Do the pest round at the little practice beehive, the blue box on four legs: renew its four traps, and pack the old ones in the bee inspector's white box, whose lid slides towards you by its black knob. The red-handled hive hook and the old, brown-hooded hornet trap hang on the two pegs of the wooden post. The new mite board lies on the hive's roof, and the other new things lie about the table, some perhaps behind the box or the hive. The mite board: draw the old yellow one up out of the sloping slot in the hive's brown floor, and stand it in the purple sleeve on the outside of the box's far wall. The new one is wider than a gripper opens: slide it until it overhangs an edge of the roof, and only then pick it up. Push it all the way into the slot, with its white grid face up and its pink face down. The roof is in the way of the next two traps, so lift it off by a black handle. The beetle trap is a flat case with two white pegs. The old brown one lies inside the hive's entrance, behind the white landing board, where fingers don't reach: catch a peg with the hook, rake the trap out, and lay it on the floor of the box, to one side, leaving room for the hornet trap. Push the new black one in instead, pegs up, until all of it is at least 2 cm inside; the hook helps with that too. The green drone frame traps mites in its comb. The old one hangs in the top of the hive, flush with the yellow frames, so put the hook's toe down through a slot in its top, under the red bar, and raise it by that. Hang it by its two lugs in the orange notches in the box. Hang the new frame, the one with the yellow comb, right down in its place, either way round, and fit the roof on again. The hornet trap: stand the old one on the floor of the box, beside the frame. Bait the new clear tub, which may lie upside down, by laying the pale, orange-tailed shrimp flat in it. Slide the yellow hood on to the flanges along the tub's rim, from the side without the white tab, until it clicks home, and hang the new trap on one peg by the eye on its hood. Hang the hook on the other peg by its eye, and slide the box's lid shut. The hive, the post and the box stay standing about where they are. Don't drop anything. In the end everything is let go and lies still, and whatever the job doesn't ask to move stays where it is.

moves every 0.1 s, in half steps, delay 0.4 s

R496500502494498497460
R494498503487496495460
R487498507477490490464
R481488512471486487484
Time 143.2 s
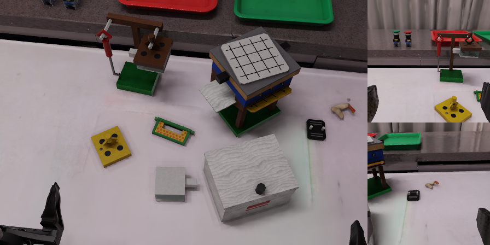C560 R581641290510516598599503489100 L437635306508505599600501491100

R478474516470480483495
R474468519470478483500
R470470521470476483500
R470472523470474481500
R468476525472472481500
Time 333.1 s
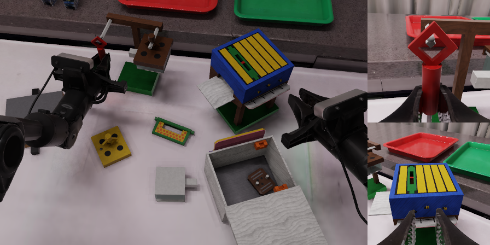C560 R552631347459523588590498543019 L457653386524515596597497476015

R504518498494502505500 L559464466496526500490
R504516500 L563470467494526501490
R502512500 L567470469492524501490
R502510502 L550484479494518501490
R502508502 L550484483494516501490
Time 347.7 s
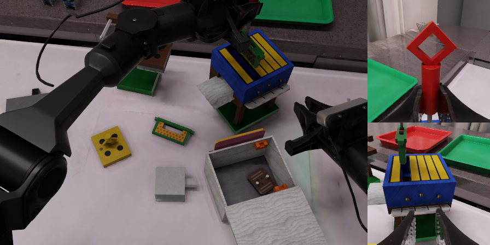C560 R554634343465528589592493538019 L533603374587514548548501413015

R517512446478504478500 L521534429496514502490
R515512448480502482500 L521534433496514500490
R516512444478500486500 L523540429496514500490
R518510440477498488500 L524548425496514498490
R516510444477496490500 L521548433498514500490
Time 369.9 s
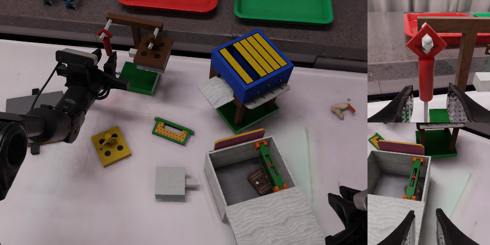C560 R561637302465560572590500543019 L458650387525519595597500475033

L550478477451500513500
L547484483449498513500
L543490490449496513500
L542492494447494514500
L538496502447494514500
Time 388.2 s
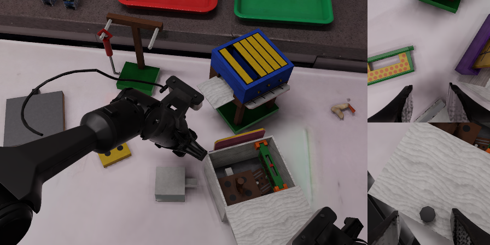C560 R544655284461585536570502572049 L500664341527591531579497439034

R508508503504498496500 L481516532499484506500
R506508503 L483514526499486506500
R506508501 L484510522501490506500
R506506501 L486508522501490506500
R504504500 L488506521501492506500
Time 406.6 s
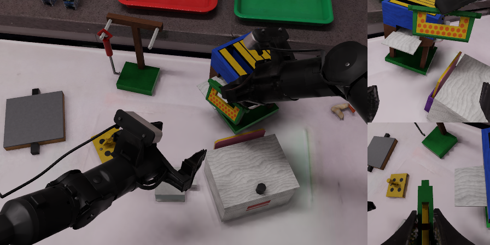C560 R520629351436566540574539555015 L497642329560544567578485440099

R535446589540518480490 L408562502483474512500
R536446591542518482490 L409564499481476512500
R533454589542516482490 L409564499481476512500
R533462587543516484490 L409564497481476512500
R533466583541514484490 L413562495481476510500
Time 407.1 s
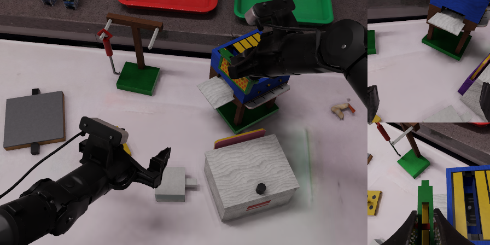C560 R525623363448566554582520555015 L480649331545550574588486455099

R525476564535512488490 L413562495481474510500
R519484546529510493490 L411562495481474510500
R516488535526508495490 L413562495481476510500
R513482529524506496490 L413566493481476508500
R511472525522506498490 L413566493481476508500
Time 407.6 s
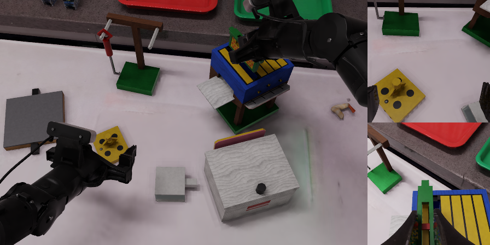C560 R529624374458564565586504552015 L463655334529556577595489472099

R511462525522506498490 L417564493481476506500
R510460523522506500490 L417564493481476506500
R510460523522506500490 L415564493481474506500
R510458523522506498490 L419564490481474506500
R508460521518504498490 L417562491481474506500
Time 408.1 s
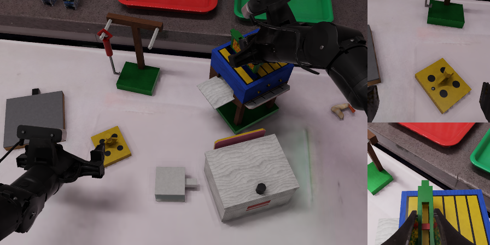C560 R529628376459563566586502551015 L445661336512561578599493490099

R508466515514504499490 L417558493483476506500
R507472511512502499490 L423554494483476506500
R505476508510502499490 L451540493486484503500
R502484504 L459536492488488503500
R502492502 L461536492488488501500
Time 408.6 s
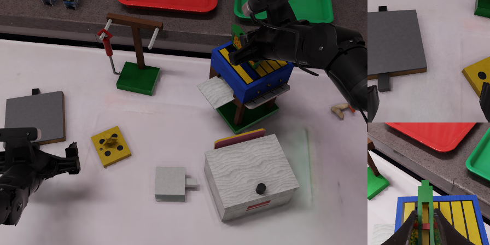C560 R530626378461560570587499550015 L429668337497566575600497507099

L465536492488488501500
L479532490490492499500
L491528487490494499500
L495526486490496497500
L497524486490496497500
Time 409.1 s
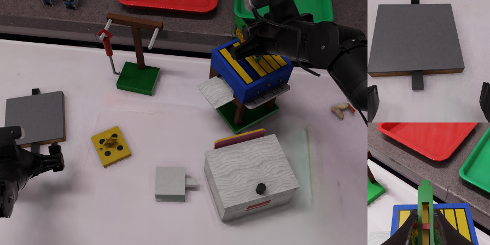C560 R531623379461557573587497549015 L419671338488568572599500516099

L499526486490498497500
L500528484490498499500
R498508496496498500490 L501522486492498499500
R497516492492498501490 L501516488494498499500
R495520490490498499490 L501512488
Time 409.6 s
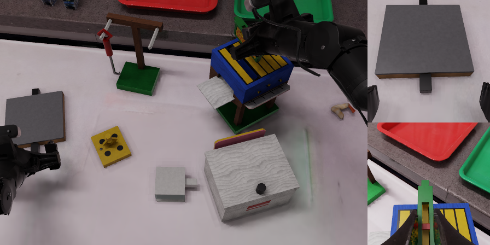C560 R531623379461557573587497549015 L418672339487568572598501518099

R495526488488498501490 L501510490
R495528488488496499490 L501506492
R495530488486496499490 L502502496
R493534487486496499490
R493532491488498501490
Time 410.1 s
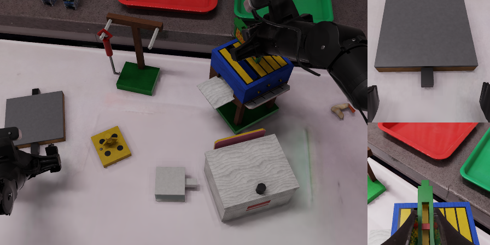C560 R530624378461558571587497550015 L418674337486570570598500519099

R495528494490498501490
R495528494490500501490
R495528494490500501490
R495526494490500501490
R497526494490500501490
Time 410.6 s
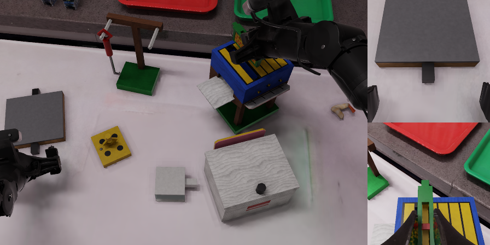C560 R530625377461560569586498551015 L418675337486571569598500519099

R498524496492500501490
R498516496
R500508498
R500504498
R500504498
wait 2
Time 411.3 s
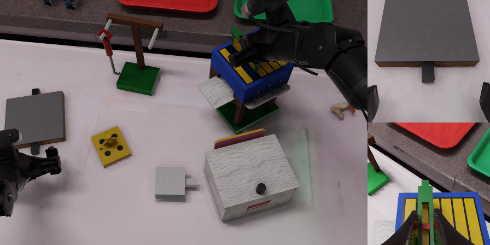C560 R530628376461563567586499551015 L418675337486571569598500519099

hold
hold
hold
R498504498 L500500500500500500460
R496506496498498500490 L500500500500500500460
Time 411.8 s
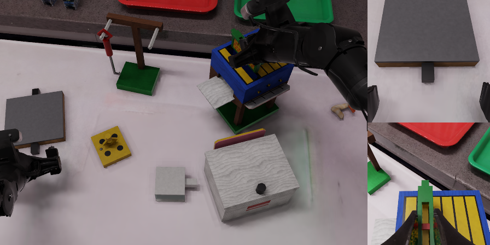C560 R530628376461563567586500551015 L418675337486571569598500519099

R496506496 L500500500500500500460
R498500500 L500500500500500500474
L500500500500500500487
hold
hold
hold
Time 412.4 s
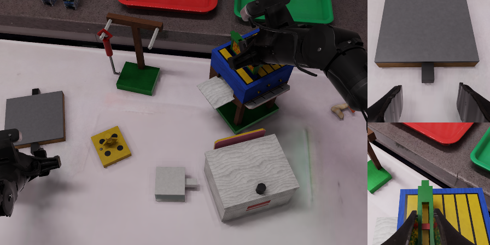C560 R529629376460564566586501551015 L418675337486571569598500519043

R498506500
R498512500498500500490
R498520500
R500526502
R500526502
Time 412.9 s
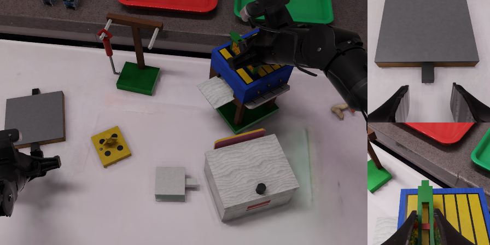C560 R529629376460564566586501551015 L418675337486571569598500519041

R502522504
R502520504504500498490
R502514502
R502514502
R502516504
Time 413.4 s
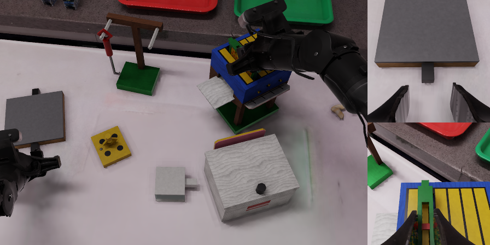C560 R529634375459565565586502552015 L418675337486571569598500519041

R502518504504502500490
R502516504
R502510502
hold
hold
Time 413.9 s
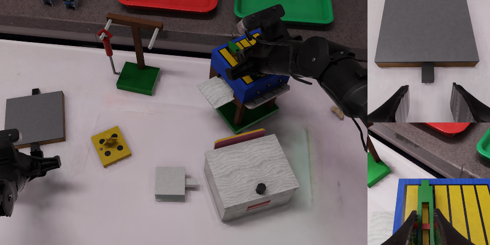C560 R529637375460564565585501552015 L418675337486571569598500519041

hold
hold
hold
hold
hold
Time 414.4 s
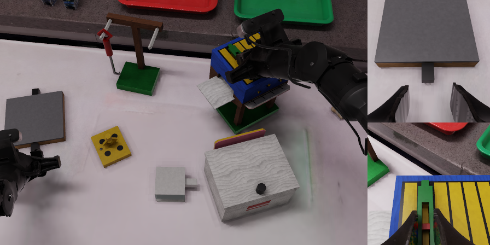C560 R529638376460563566586500551015 L418675337486571569598500519041

hold
R500498500500500500516
R500498500500500500516
R500498500500500500513
hold
hold
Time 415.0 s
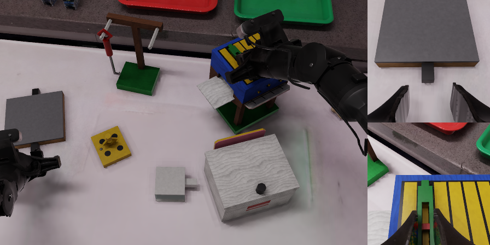C560 R529639376460563566586500551017 L418675337486571569598500519041

hold
R505484491 L497512512
R509472485 L494522523
R508474483 L494520523
R510474481 L493516531
R510478481 L493512533
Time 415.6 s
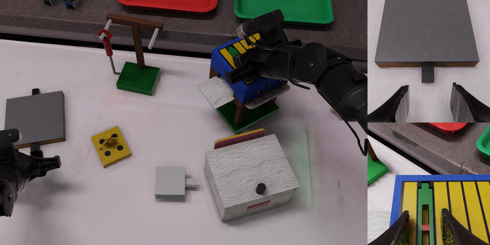C560 R529638376460563566586500551030 L418675337486571569598500519041

R510482481 L491514533
R512484485 L493510529
R511492489 L495508527
R512498495 L495506527
R510502497 L495506527
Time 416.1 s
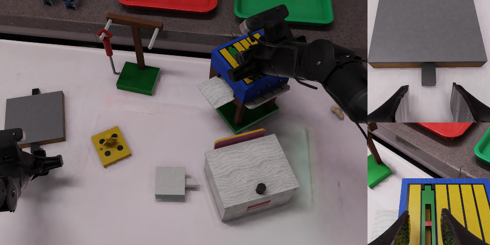C560 R530632373459562567585500552030 L417680340486572568598500519041

R510504497 L495506527
R510502499 L496502523
R510502499 L496498519
R508502499 L497496514
R506500499 L497496514
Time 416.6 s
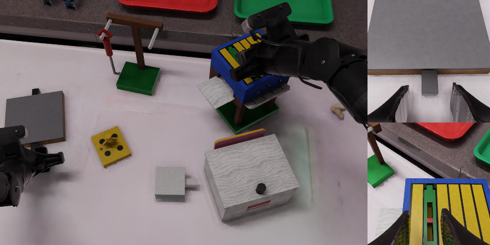C560 R530631372459563567585500552030 L417683343486572568598500519041

L497494514
L497494512
L497494510
L499498506
hold
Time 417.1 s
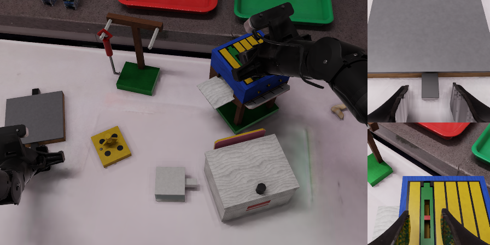C560 R531631372460563566586500552030 L416683344486572568598500519041

hold
hold
hold
R500500500500500500506 L500498500500500500460
R500500500500500500506 L500500500500500500460
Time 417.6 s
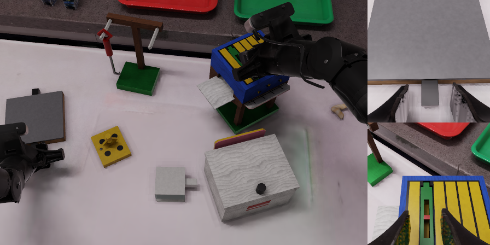C560 R531631372460563566586500552030 L416683345486571569598500519041

R500500500 L500500500500500500475
L500500500500500500485
L500500500500500500485
L500500500500500500485
R497498490495500507500 L500476502
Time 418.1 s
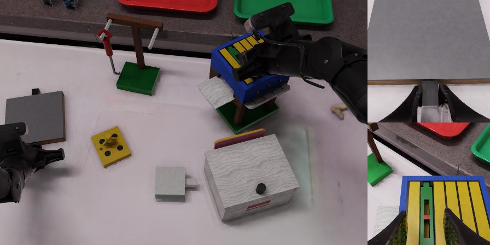C560 R531631372460563566586500552035 L416683345486571569598500519016

R496496482489502511500 L499452506504500500490
R493490469482504522500 L498426504506500501490
R488486459475506531500 L501408506508502503490
R489490467481506526500 L500432504506500503490
R487490469480504524500 L512434501508504503490
R487494469480504524500 L524428500513508507490
R486494465477504527500 L532414501515512509490
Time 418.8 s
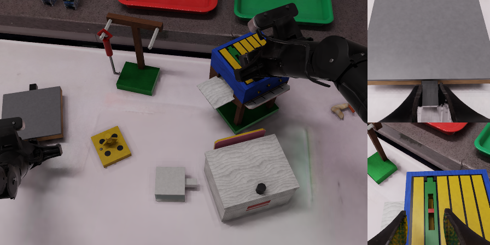C560 R531630368456565562586510550035 L416674345486570570598501519016

R487496473482504520500 L524438502511510507490
R485496473480504522500 L531442505511512505490
R485496469478504524500 L539434510513514505490
R484496463475504527500 L552420513515518507490
R485496471480502522500 L539434512513514505490
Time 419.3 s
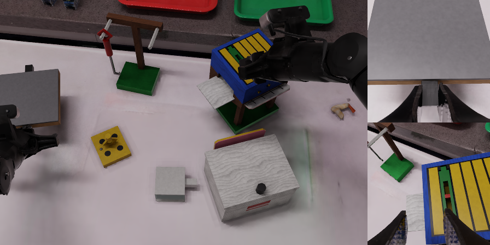C560 R530627362450565557586527544035 L420661345487565575599504514016

R483496470480502522500 L545440511510516503490
R483496468478502524500 L553440511510518503490
R480496462473502529500 L564430514512522503490
R483498468478500524500 L550442513510518503490
R481496468478500524500 L553446511508518501490
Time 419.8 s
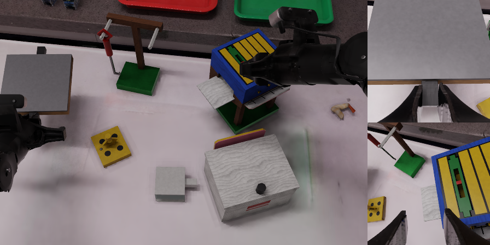C560 R530625358445565553583541538035 L427651346492560580600506505016

R480496466477502527500 L561446510506520501490
R478494460473502531500 L573440510508524501490
R480496466477500527500 L555450510508520501490
R478494466477500527500 L559452510506520501490
R478492464477500527500 L567452509504522502490
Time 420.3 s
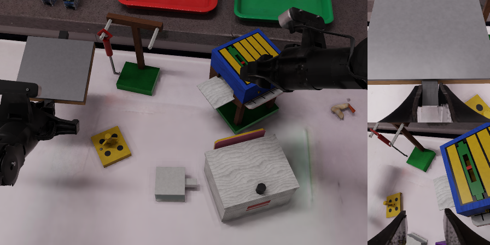C560 R529623352439563548579554530035 L439641348503557582599507492016

R478490460473500531500 L579448510502526502490
R479494468477500527500 L559458508504520502490
R479492468477500527500 L561464508502520500490
R478490466477500529500 L569468509498524500490
R478486460475500533500 L583464509496528500490
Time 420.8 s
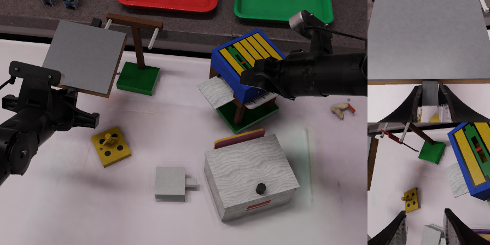C560 R528621347433559544572567520035 L452633349515556581597508477016

R479490468479498526500 L563472508498520500490
R477490468479498528500 L565476509496520500490
R476488466475498531500 L573476510494522501490
R476486460473500535500 L588472513494526503490
R479488468477498529500 L563478508496520500490
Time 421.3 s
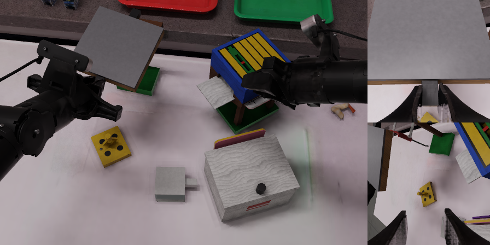C560 R528618343428555542564577509035 L466627350527558577592509461016

R476488466477498529500 L563480510496520500490
R476488464475498531500 L571478511494522501490
R476486458473498535500 L588474515494528501490
R476488466479496528500 L565478507496520500490
R476486466477496531500 L565478509496520500490
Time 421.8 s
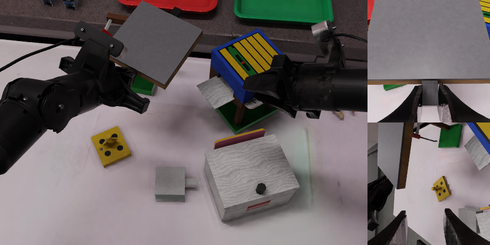C560 R527615339424550542555584499035 L478625352537562569585507448016

R476486464475496533500 L570476513494522499490
R476484460472498537500 L584472517494528499490
R476482458472498539500 L590472517496530496490
R476480460472498539500 L590470519496532496490
R478480460474496539500 L588470517498530496490
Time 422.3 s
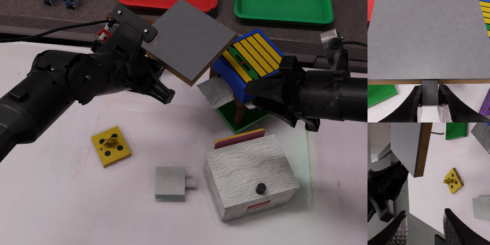C560 R527613334420544541544589489035 L492623356545567559576506435016

R478482466475496535500 L586470519499530494490
R479484468477494533500 L585472521501530494490
R479488474481492528500 L570472515501526492490
R480490480484490524500 L549490507501518492490
R480494484488490519500 L534506498501512492490
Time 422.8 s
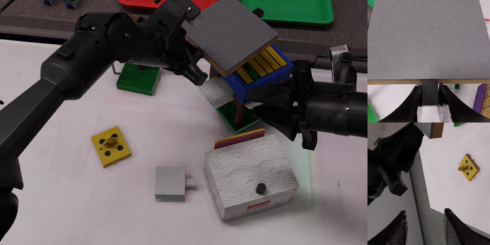C560 R526610328416536541528593476035 L510623363555570547562504421016

R481494488490490517500 L521514494501508492490
R481496488490488517500 L515512492503504492490
R479496488490488517500 L511498489503502492490
R483498490491490515500 L509480487503502492490
R487502495495492509500 L509466485503502490490
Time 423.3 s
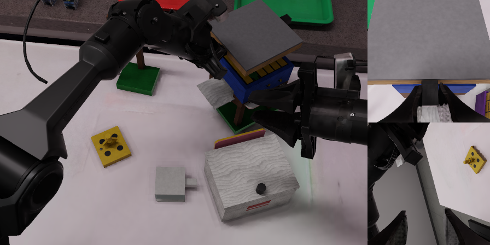C560 R526609326415534541523593472035 L519630368559570539552503415016

R492502497496494504500 L508462483503502490490
R496502496 L508462483501502490490
R498498498 L506460483501502492490
L505460485503502492490
L503480490500500496490
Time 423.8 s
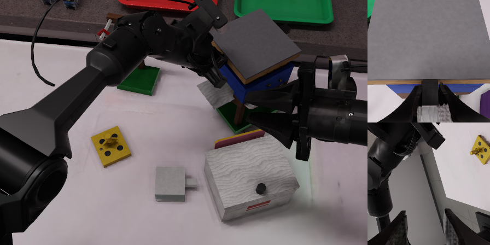C560 R524608325412529537518593469035 L519635369560570539552504414016

L501504494
L500522496494500503490
L498528500494500505490
L498528502494500505490
L498532502494500505490
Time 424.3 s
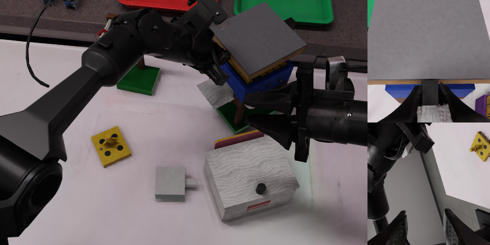C560 R523608325411529536518593468035 L520630367562567540552503414016

L498536502494500505490
L498538502494498505490
L498532504494498505490
L498524504
L498518504
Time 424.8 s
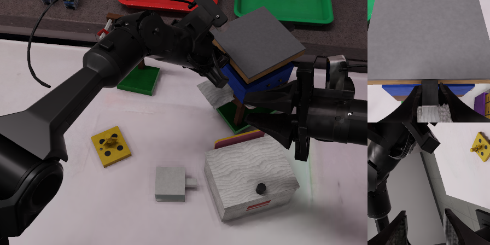C560 R523608325411529536518593469035 L520633367562569538552502414016

L498516504
L498516504
L498514504
L498512504
L498506502
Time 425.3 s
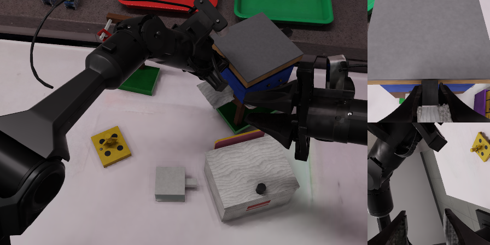C560 R523608325411529536518593469035 L520635367561570538552501414016

hold
hold
hold
L502504500
L502510500
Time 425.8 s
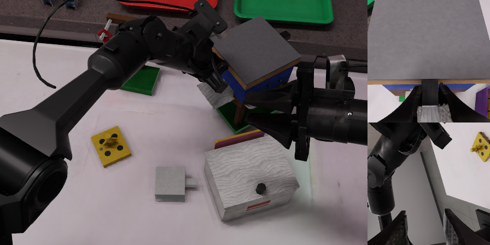C560 R523608325411529536518593469035 L519637367560571537552501415016

L504512500500502500490
L502512500
L502510498
L502506498
L502504498
L502504498
L502504498
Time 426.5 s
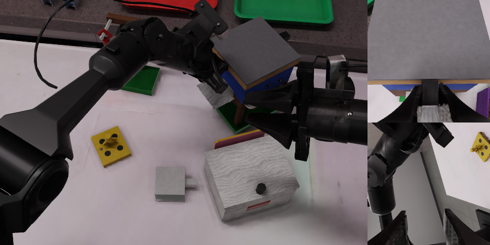C560 R523608325411529536518593469035 L520638367560571537552501415016

L500504498
hold
hold
hold
hold
L500506502
